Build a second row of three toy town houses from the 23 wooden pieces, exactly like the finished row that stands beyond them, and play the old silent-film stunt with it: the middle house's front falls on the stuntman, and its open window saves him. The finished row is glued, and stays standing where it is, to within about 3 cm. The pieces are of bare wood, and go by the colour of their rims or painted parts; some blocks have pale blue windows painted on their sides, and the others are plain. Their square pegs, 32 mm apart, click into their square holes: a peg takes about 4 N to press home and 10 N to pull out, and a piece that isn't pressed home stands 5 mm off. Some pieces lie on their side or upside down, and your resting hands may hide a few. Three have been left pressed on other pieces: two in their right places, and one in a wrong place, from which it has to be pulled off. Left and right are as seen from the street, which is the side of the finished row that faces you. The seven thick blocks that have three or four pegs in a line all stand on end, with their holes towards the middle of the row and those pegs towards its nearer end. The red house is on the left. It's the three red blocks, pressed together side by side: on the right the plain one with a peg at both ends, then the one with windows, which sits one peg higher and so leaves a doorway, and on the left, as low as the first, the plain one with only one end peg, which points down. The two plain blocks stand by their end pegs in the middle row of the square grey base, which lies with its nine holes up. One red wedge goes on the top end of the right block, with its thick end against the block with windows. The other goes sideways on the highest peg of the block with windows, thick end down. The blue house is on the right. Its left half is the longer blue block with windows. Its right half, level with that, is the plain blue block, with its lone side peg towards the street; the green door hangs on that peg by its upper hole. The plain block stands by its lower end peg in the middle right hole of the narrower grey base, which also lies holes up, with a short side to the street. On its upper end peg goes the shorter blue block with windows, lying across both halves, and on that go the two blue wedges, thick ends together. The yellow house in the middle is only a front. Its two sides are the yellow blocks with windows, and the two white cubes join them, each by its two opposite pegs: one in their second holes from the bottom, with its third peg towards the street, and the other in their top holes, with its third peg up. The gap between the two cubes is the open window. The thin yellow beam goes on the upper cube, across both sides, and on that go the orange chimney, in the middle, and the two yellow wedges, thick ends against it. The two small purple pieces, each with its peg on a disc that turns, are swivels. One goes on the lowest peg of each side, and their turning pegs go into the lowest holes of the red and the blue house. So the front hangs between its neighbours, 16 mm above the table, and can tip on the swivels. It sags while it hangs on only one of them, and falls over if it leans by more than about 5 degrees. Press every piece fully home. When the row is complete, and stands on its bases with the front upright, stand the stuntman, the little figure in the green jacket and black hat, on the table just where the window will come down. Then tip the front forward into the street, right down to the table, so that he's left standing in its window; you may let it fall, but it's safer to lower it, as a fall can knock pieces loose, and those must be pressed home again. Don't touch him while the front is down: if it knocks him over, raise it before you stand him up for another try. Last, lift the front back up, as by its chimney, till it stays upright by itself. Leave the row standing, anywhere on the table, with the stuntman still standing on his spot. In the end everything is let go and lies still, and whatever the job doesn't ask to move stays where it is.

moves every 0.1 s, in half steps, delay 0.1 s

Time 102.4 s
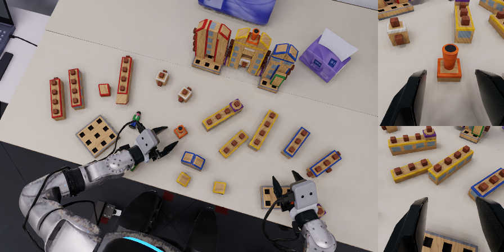C573 R557686276480549585596495526049e549666194 L485704306577533555558500419049e412668261

hold
L507506505495500507506
L514510511492500515506
L523516515486500522500
L526522512484502526500
L530532512485502519500
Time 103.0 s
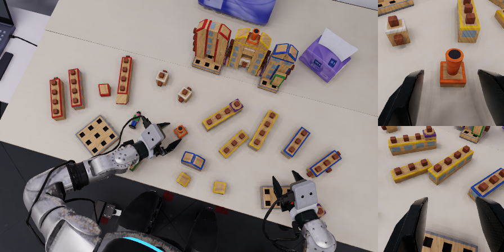C573 R557686276480549585596495526049e549666194 L488705309573542554559502419055e415668264

L529540513488500512500
L520542517495498507500
L515534517
L508520512502500504460
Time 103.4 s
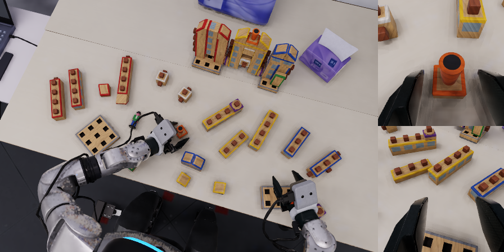C573 R557686276480549585596495526049e549666194 L493711310570550551559499419055e421670268

L506504508504502503460
L503498505504502500460
L504496505504502500469
L504496507504502500469
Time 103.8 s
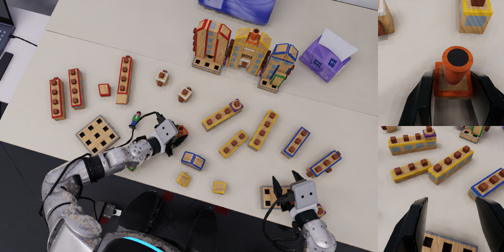C573 R557686276480549585596495526049e549666194 L494713311570551550559500419031e423671268

L504496505503502501470
L504488503
L503482501
L502470499
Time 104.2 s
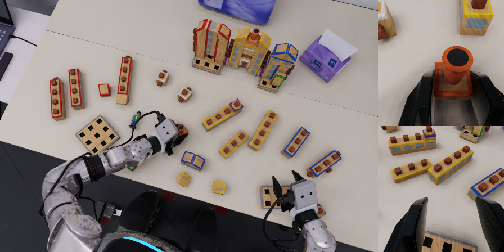C573 R557686276480549585596495526049e549666194 L494712312570551550558501418031e423671269

L503460501
L524442495499496498490
L545428491499494498490
L562432485499494498490
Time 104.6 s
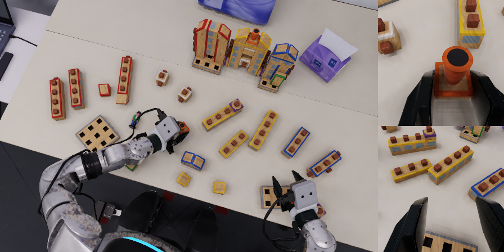C573 R557686276480549585596495526049e549666194 L496705312569550552559503419031e423669271

L565448479497494499490
L564460480496494500490
L566474481496494502490
L572484483498492501490
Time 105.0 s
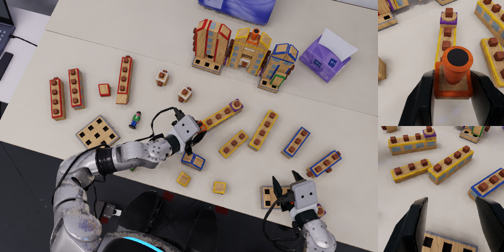C573 R557686276480549585596495526049e549666194 L509695309568549554561501421031e433670275

L568494484499492503490
L566512485499492503490
L563522487499492503490
L556522492501492502490
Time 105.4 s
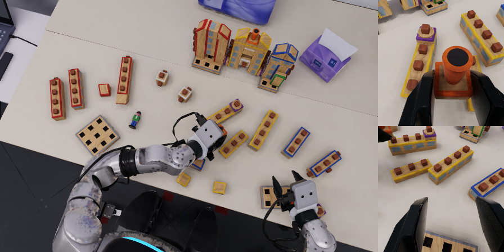C573 R557686276480549585596495526049e549666194 L522694305566550556564500423031e446672276

L542514499504494503490
L531518500504496503490
L524520499
L520518499502498499490
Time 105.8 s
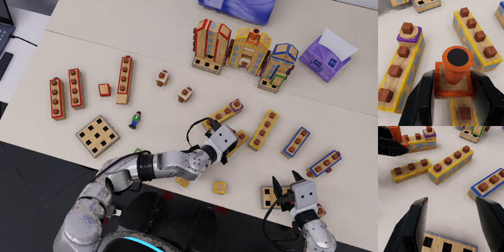C573 R557686276480549585596495526049e549666194 L529698304563551558567501426031e454673274

L517512498
L518510496
L516510497504500500490
L516510497
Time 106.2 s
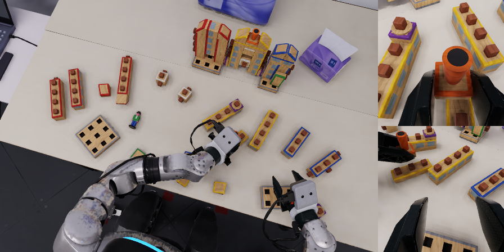C573 R557686276480549585596495526049e549666194 L531702304563551559568501427031e457674272

L514510497
L513506496502500499490
L509502496
L507498496
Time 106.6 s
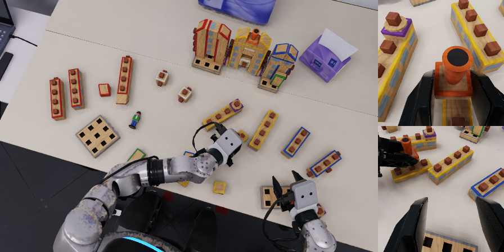C573 R557686276480549585596495526049e549666194 L533704304562551560569502428031e458674271

L507496496
L505496497
L506496495
L506494495
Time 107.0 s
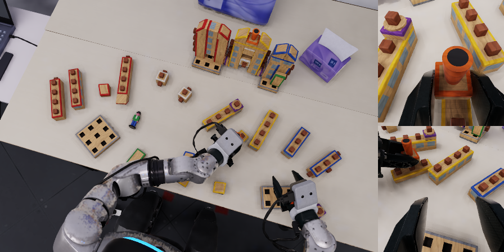C573 R557686276480549585596495526049e549666194 L533704304562551560569502428031e459674271

L505494497
L505494497
L504496498
hold
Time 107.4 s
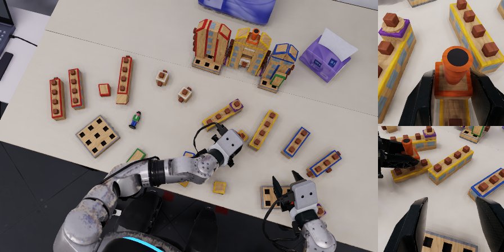C573 R557686276480549585596495526049e549666194 L533704304562550560569502427031e459674271

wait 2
L497500495
L495504489496500500490
L491506487
L489510492
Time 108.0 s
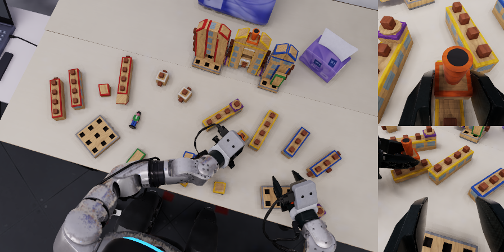C573 R557686276480549585596495526049e549666194 L534703302563549560568501427031e459675271

L492510497
L494510501
L493510499
L493510499
L493510499
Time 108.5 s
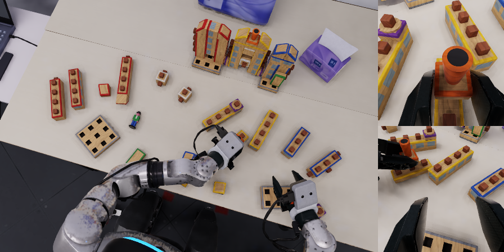C573 R557686276480549585596495526049e549666194 L533703302563550559568501427031e458675271

L496508500
L498504501
hold
hold
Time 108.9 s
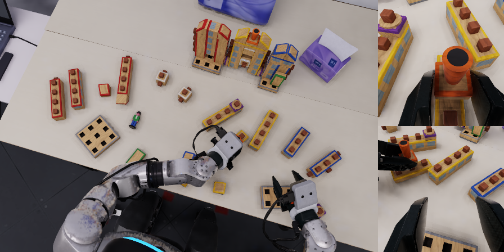C573 R557686276480549585596495526049e549666194 L533704302563551559568501427031e458675270

L500504500
L500506500
L500506500
L502506499
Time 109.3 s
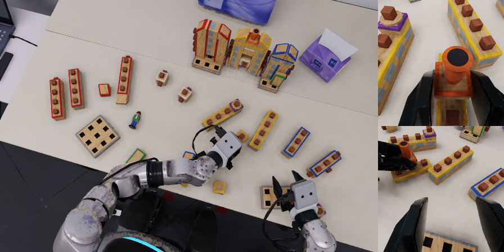C573 R557686276480549585596495526049e549666194 L532705302562551559569501427031e458675270

L502506499
L502508499
L502506499
L502506499
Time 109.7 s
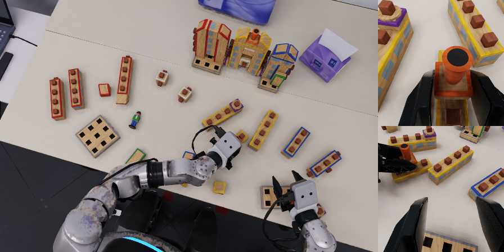C573 R557686276480549585596495526049e549666194 L532706302562552559569500427031e458675270

L501506497501502502490
L499508498
L498508496
L498508496
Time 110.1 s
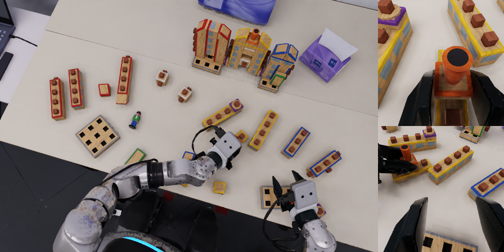C573 R557686276480549585596495526049e549666194 L532706302562551559569500427031e458676270

L498508496
L499506498
L498506496
L498508496
L498506496
L498506496
L497506499
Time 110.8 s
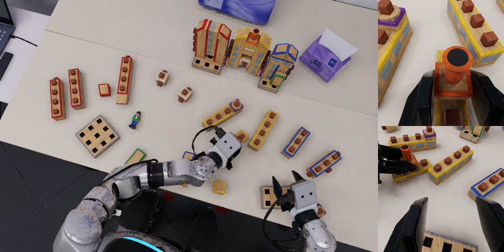C573 R557686276480549585596495526049e549666194 L532706302563551559569500427031e458676270

L497506499
L499500498
L500494500500500500490
L500492500
L502486499
L500482500
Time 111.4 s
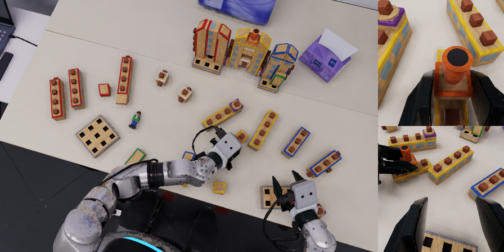C573 R557686276480549585596495526049e549666194 L532706301562552559568501427031e458676270

L500484500
L504486500
L504488505501498493490
L504492505501498493490
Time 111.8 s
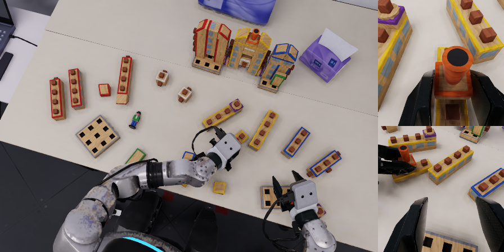C573 R557686276480549585596495526049e549666194 L532706301562553558568502426031e458676270

L506494504501498493490
L504496505
L502498504
L501500502
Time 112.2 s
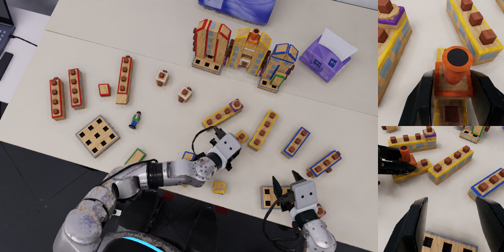C573 R557686276480549585596495526049e549666194 L532706301562552559568501427031e458676270

L500504500500500500490
L498506501
L498506501
L497506499
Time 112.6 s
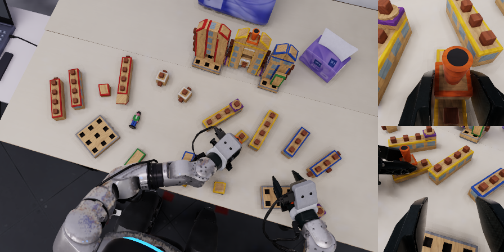C573 R557686276480549585596495526049e549666194 L532706301563551559568500427031e458676270

L497506499
L496506500
L496506500
L497506499
L496506500
L496506500
L497496499
L497488499
L499484498
L500482500
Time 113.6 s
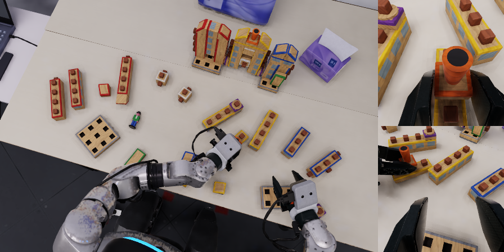C573 R557686276480549585596495526049e549666194 L532706301562552559568501427031e458676270

L499482498
L496482495
L495480494501498493490
L500480496500500491490
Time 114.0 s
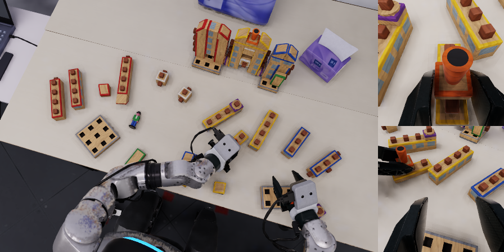C573 R557686276480549585596495526049e549666194 L530706300561553558568502427031e457676270

L504480500501500493490
L507482501501500493490
L507484501501500493490
L508482503501500493490
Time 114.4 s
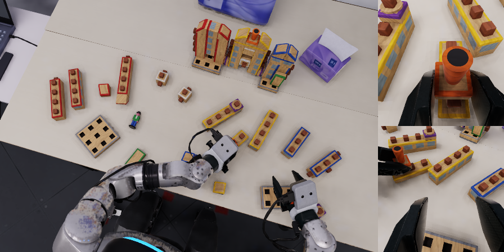C573 R557686276480549585596495526049e549666194 L529706300561553558568502427031e455676270

L508482503501500493490
L506486504502498495490
L504488503
L504492503
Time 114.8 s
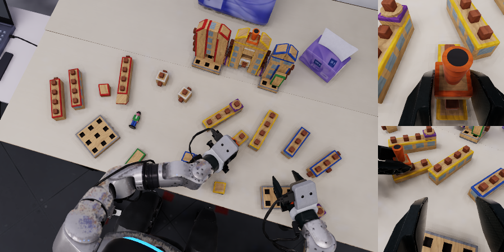C573 R557686276480549585596495526049e549666194 L530705300562552559568501427031e455676270

L503494501
hold
hold
hold
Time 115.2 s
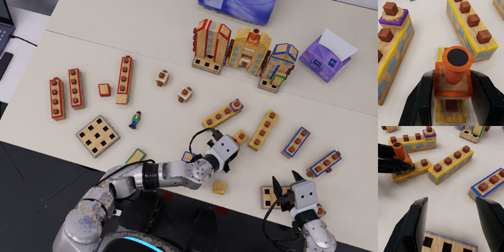C573 R557686276480549585596495526049e549666194 L530704300563551559568501427031e456676270

L504494505
L508488507
L509496509
L509508509
L510512511
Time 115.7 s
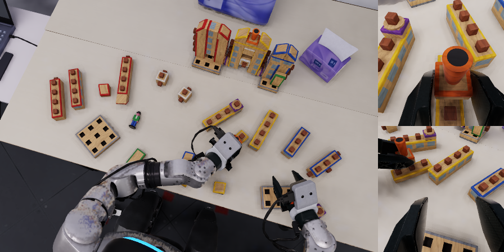C573 R557686276480549585596495526049e549666194 L532702301563550559568501427031e457675271

L506508508
L501506506
L499504503
hold
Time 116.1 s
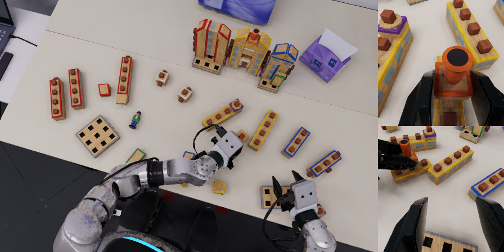C573 R557686276480549585596495526049e549666194 L533703302563551559569500427031e458675271

hold
hold
hold
hold
hold
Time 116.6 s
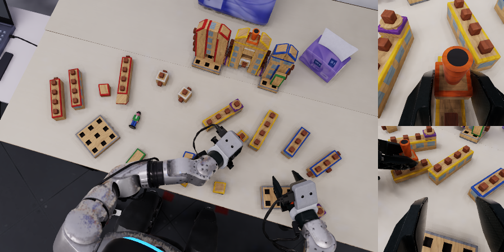C573 R557686276480549585596495526049e549666194 L533704302562551559569501427031e458675270

L500506500501500497490
L500508500
L500510500
L499512498
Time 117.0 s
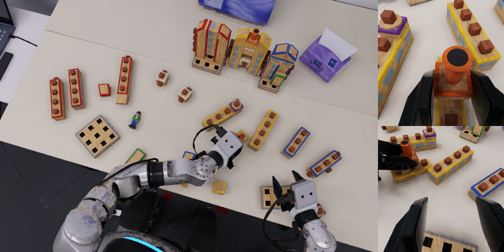C573 R557686276480549585596495526049e549666194 L533704302563549560569500427031e458675270

L497512499
L497512499
L497512499
L496512497499500503490
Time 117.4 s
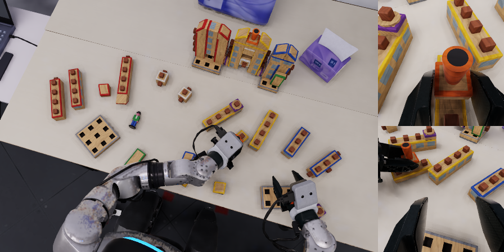C573 R557686276480549585596495526049e549666194 L533705302563549560568500427031e458676270

L496512497
L496514497
L496512497
L496508497
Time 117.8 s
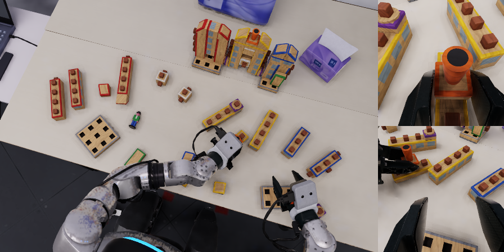C573 R557686276480549585596495526049e549666194 L533706302563549560568501427031e458676269

L495508498
L495508498
L495508498
L495508498
L496508497
L497506499
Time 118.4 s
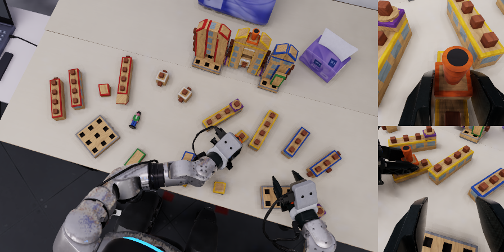C573 R557686276480549585596495526049e549666194 L533707302563550560568501427031e458676269

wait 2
L497506499498500501490
L495510498
L495514498497500504490
L494518496
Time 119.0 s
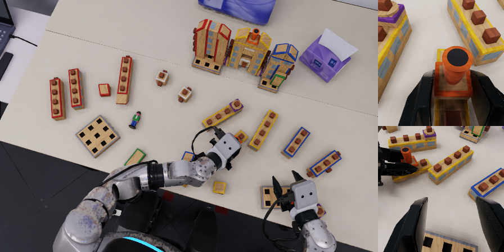C573 R557686276480549585596495526049e549666194 L532708302563550559568500427031e458676269

L492524497496500506490
L489526496496500506490
L487530495497500508490
L486532494495500509490
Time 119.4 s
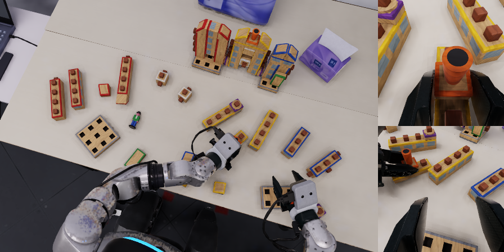C573 R557686276480549585596495526049e549666194 L532709302563550559568500427031e458676269

L487530495495500509490
L483534493494500510490
L480538492495500512490
L500500500500500500490
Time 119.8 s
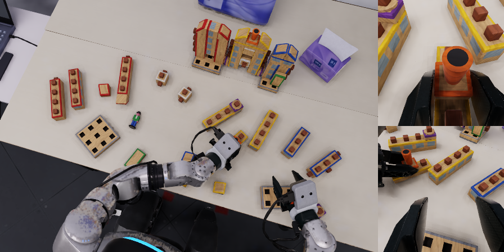C573 R557686276480549585596495526049e549666194 L532709302563550559568499427031e458677269

hold
L496504502
L496506502
L496506500499500503519
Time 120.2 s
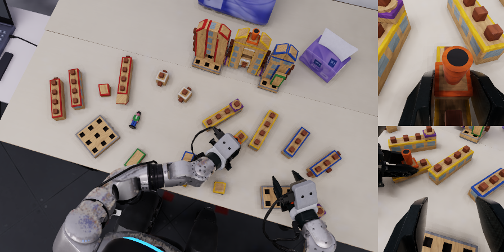C573 R557686276480549585596495526049e549666194 L532709302563550559568499427031e458677269

L496506502499498503519
L496506502501498502515
hold
L502496499
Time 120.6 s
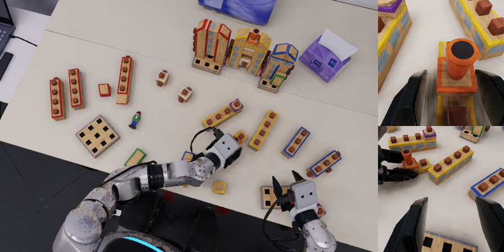C573 R557686276480549585596495526049e549666194 L531710302562551559569500427049e458677269

L502496499
hold
L496488493
L489478487
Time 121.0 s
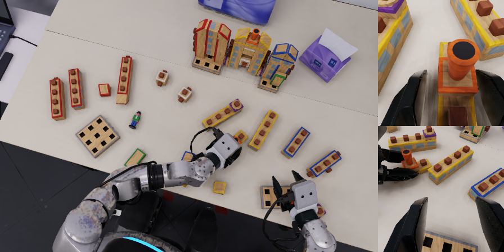C573 R557686276480549585596495526049e549666194 L531710302562551559569500428049e457677269

L479462475
L468452467
L473458462496514502500
L480468463499526503500
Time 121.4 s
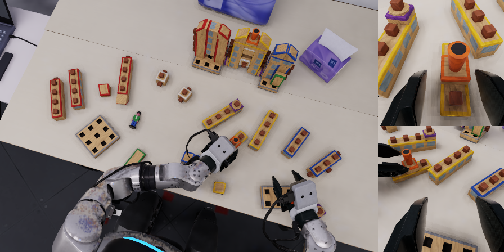C573 R557686276480549585596495526049e549666194 L527704299563550560568501427049e453677270

L484480454501534506500
L485484443501540506500
L480490427499542512507
L477490420498542514507
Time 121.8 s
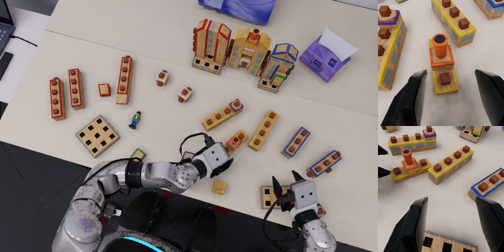C573 R557686276480549585596495526049e549666194 L524700291571552548553505416050e446675273

L479490421495542518500
L479492430495540522500
L480496441493538526500
L479500448491536527500
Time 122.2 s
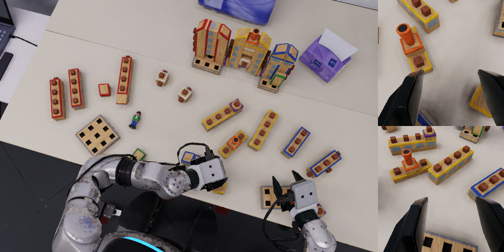C573 R557686276480549585596495526049e549666194 L520698279574560529531508405055e444671276

L480502459492534529500
L482502464492532529500
L483504470490532529500
L483508475490530529500
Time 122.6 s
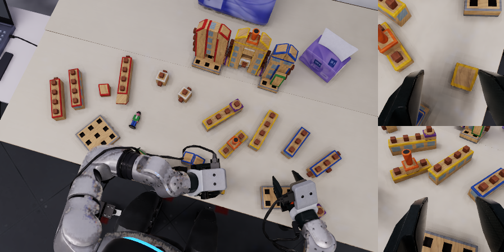C573 R557686276480549585596495526049e549666194 L518697272569572512509508401055e447666280

L488508484493520521500
L488510486493520521500
L489510487492524524500
L494512492493522521500
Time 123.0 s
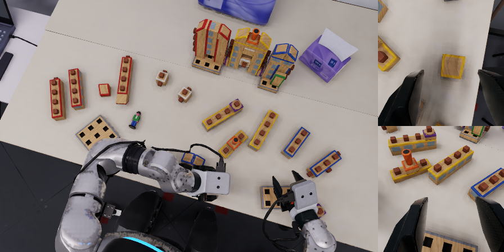C573 R557686276480549585596495526049e549666194 L516698268560580499492505400055e451661283

L496518497495514518500
L499518503497510512500
L501514506498506510500
L502506508499502507500
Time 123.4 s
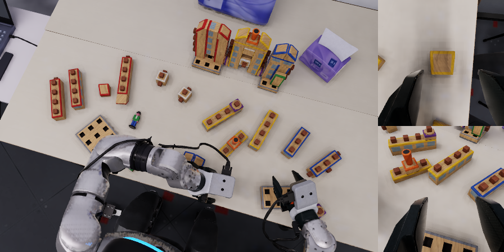C573 R557686276480549585596495526049e549666194 L516701266551585490480500402055e455658283

L501502506
L499498507
L500498509
L500498509
